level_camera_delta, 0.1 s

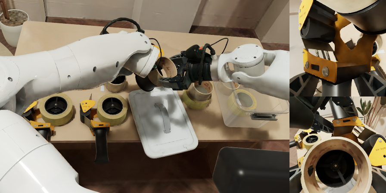R 165 602 531, -78 56 29, 35 -1 94, 83. L 47 602 599, -1 71 71, -37 65 -66, 45. Camera 853, 14 81 57, 99 -17 0

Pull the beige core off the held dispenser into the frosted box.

R504507506502496502459 L500500500500500500455
